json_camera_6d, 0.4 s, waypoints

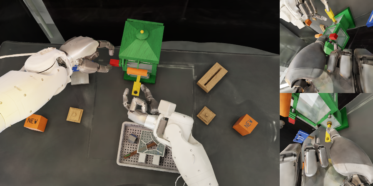R -16 -14 911, -25 -92 32, 97 -24 6, 43, tips -52 -68 200, -49 -121 200, -25 -77 96, -5 -80 91, 13 -87 82. L -98 -106 820, 59 22 78, 6 -97 23, 33, tips -47 74 196, -45 116 196, -25 77 98, -4 79 93, 14 85 83. Camera 950, 0 -30 -95
{"right": {"position": [-0.016, -0.014, 0.911], "rotation": [-0.025, -0.320, -0.947, 0.969, -0.240, 0.055], "gripper": 0.043, "thumb": [-0.052, -0.068, 0.200], "index": [-0.049, -0.121, 0.200], "middle": [-0.025, -0.077, 0.096], "ring": [-0.005, -0.080, 0.091], "little": [0.013, -0.087, 0.082]}, "left": {"position": [-0.098, -0.106, 0.820], "rotation": [-0.808, 0.086, 0.583, 0.064, -0.971, 0.231], "gripper": 0.033, "thumb": [-0.047, 0.074, 0.196], "index": [-0.045, 0.116, 0.196], "middle": [-0.025, 0.077, 0.098], "ring": [-0.004, 0.079, 0.093], "little": [0.014, 0.085, 0.083]}}

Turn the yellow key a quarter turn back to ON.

{"right": {"position": [-0.011, -0.022, 0.942], "rotation": [-0.035, -0.318, -0.948, 0.969, -0.242, 0.045], "gripper": 0.045, "thumb": [-0.052, -0.068, 0.200], "index": [-0.049, -0.120, 0.200], "middle": [-0.025, -0.077, 0.096], "ring": [-0.005, -0.080, 0.091], "little": [0.013, -0.087, 0.082]}, "left": {"position": [-0.098, -0.106, 0.820], "rotation": [-0.809, 0.086, 0.582, 0.063, -0.971, 0.231], "gripper": 0.036, "thumb": [-0.047, 0.074, 0.196], "index": [-0.045, 0.115, 0.196], "middle": [-0.025, 0.077, 0.098], "ring": [-0.004, 0.079, 0.093], "little": [0.014, 0.085, 0.083]}}
